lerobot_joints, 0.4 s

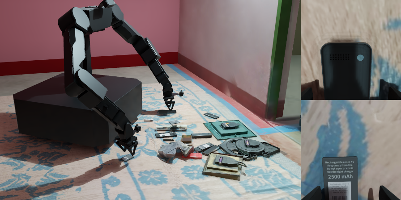R joints -33 42 84 -64 -32 24 24, 322 -275 44, 8 21 -97, 94 -35 0, 55. L joints 27 -44 -73 62 99 32 -25, 333 408 39, 12 7 -99, 43 -90 0, 71. Camera 952 -1662 883, -33 88 -34, 94 35 0
{"right_j1.pos": -32.9, "right_j2.pos": 42.1, "right_j3.pos": 84.5, "right_j4.pos": -64.3, "right_j5.pos": -32.4, "right_j6.pos": 23.9, "right_j7.pos": 24.4, "right_grip.pos": 55, "left_j1.pos": 26.7, "left_j2.pos": -44.0, "left_j3.pos": -72.7, "left_j4.pos": 61.7, "left_j5.pos": 99.0, "left_j6.pos": 32.0, "left_j7.pos": -25.4, "left_grip.pos": 71}

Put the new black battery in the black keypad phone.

{"right_j1.pos": -31.5, "right_j2.pos": 43.0, "right_j3.pos": 84.5, "right_j4.pos": -64.5, "right_j5.pos": -31.8, "right_j6.pos": 22.9, "right_j7.pos": 22.2, "right_grip.pos": 57, "left_j1.pos": 26.7, "left_j2.pos": -44.0, "left_j3.pos": -72.7, "left_j4.pos": 61.7, "left_j5.pos": 99.0, "left_j6.pos": 32.0, "left_j7.pos": -25.4, "left_grip.pos": 72}
